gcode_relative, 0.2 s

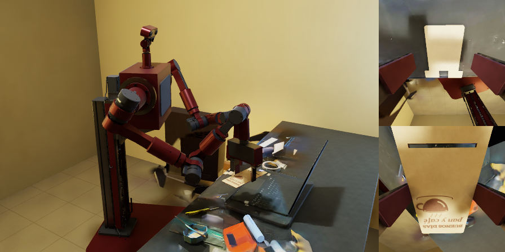R 532 -313 181, 9 -2 -100, 71 -70 8, 87. L 497 32 47, 0 1 -100, -46 -89 -1, 81. Base. Camera 476 -1604 867, -13 93 -34, 99 14 0

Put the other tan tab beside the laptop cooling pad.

T1 G91 G1 X0.0 Y0.0 Z0.0 A0.0 B0.0 C0.0 S46.4
T2 G91 G1 X11.0 Y11.9 Z3.4 A-0.6 B0.1 C2.0 S80.1
